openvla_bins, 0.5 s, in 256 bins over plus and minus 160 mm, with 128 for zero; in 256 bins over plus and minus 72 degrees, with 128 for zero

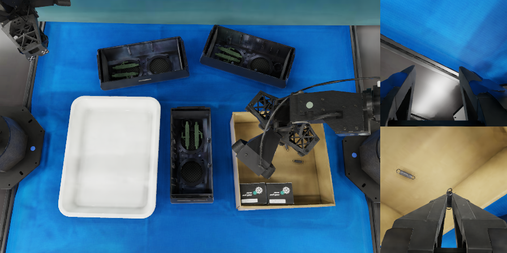R 186 4 755, 3 15 99, -75 -65 12, 3. L -353 -191 780, 2 30 95, 49 83 -27, 40. Camera 823, -2 -29 -96

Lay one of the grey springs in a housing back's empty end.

138 34 159 119 123 102 0 128 128 128 128 128 128 146
